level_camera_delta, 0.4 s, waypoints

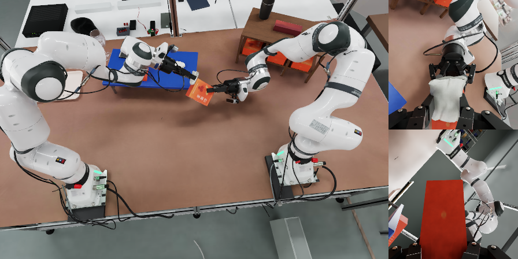R 43 953 686, -93 -23 -30, 37 -69 -62, 50. L -29 888 718, 83 54 -10, 37 -69 -63, 37. Camera 1136, -2 90 43, 100 2 0

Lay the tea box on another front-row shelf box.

R492509486501497497461 L498494504499502502463
